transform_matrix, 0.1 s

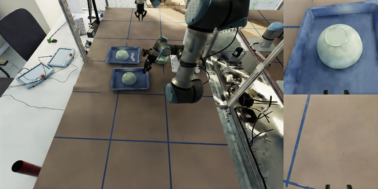R 448 -506 177, 0 0 -100, -97 -25 0, 30. L 392 211 87, 45 29 -84, 19 -96 -23, 30. Camera 382 1126 999, 2 -59 -81, -100 -3 0
right matrix: 0.247 -0.969 0.000 0.448 -0.969 -0.247 -0.001 -0.506 0.001 0.000 -1.000 0.177; gripper: 0.030
left matrix: 0.873 0.186 0.452 0.392 0.053 -0.955 0.291 0.211 0.486 -0.231 -0.843 0.087; gripper: 0.030

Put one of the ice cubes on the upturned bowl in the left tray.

right matrix: 0.247 -0.969 0.000 0.449 -0.969 -0.247 -0.001 -0.506 0.001 0.000 -1.000 0.177
left matrix: 0.979 -0.092 0.179 0.341 -0.140 -0.951 0.275 0.135 0.145 -0.294 -0.945 0.126
